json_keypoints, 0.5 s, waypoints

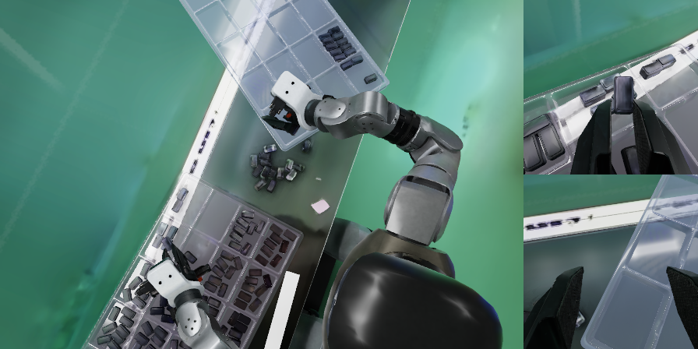R 260 -296 112, 75 -13 -65, -17 -99 0, 59. L 347 41 72, 67 -56 -48, -59 -80 11, 13. Camera 169 2 881, 8 -20 -98, -93 -36 0
{"right": {"points": [169.8, -279.7, 189.4, 266.7, -256.8, 111.7, 253.2, -334.5, 111.9]}, "left": {"points": [266.4, 108.6, 130.0, 337.4, 28.3, 73.7, 356.7, 54.6, 70.1]}}

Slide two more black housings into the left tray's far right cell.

{"right": {"points": [150.2, -344.4, 183.0, 243.3, -336.5, 97.8, 214.9, -411.0, 97.2]}, "left": {"points": [260.4, 94.7, 130.3, 344.2, 46.2, 58.7, 351.1, 64.9, 56.9]}}
